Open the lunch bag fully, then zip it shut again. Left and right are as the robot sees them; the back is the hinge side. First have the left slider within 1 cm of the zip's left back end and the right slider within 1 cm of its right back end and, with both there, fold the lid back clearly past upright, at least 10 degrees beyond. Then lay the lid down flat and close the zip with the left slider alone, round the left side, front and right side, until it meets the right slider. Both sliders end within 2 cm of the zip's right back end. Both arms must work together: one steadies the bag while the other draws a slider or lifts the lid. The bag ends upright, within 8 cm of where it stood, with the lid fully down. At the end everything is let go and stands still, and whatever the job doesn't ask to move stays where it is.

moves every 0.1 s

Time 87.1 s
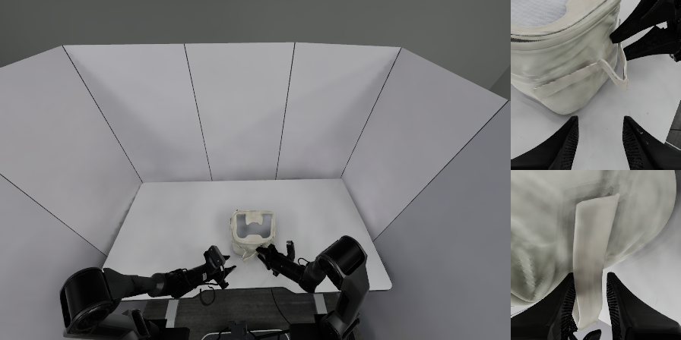C547 R505711332428539558516590460026 L478709322562561550558507419039

R501501500500500499490 L475502515507505523500
R501502500500501499493 L478498517507506522500
R501503499500501499492 L480493521505508522500
R502503500500501499492 L482490524504510521500
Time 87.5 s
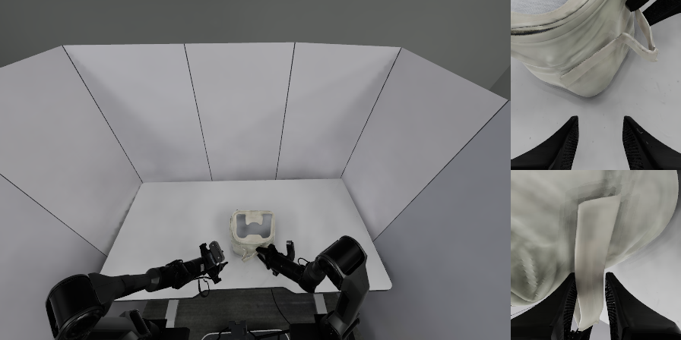C547 R505711332428539558516590460024 L471709327549572549548525416039

R502503499 L484488526504507519500
R501502499 L489487522502510514500
R502502499 L490483525500512513500
R502502499 L495486518499511509500
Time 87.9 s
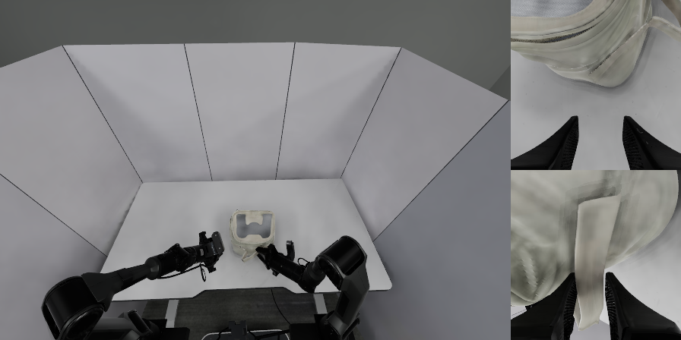C547 R505711332428539558516590460024 L466705335540579547535535413039

R502502499500499499490 L498483522498513508500
R502502498500498499490 L497483527497513509500
R502502498 L496484527497513509500
R502502497500496499490 L498484530496514507500
